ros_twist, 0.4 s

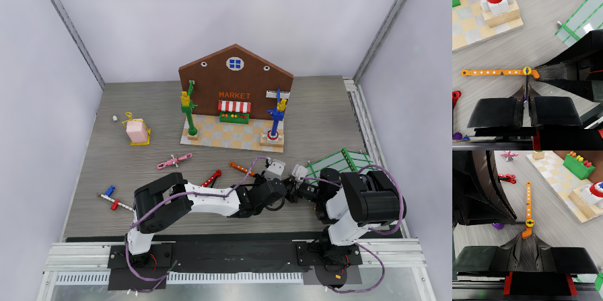R 231 -165 19, 47 84 -28, 87 -49 1, 24. L 219 -124 40, 70 -40 -59, -48 -87 2, 5. Camera -162 7 966, 50 1 -87, -1 -100 -2

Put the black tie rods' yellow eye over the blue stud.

right_twist: {linear: {x: 0.000, y: 0.000, z: 0.000}, angular: {x: 0.00, y: 0.00, z: 0.00}}
right_gripper: {position: 0.000}
left_twist: {linear: {x: 0.000, y: 0.004, z: -0.002}, angular: {x: 0.00, y: 0.00, z: 0.00}}
left_gripper: {position: 0.000}
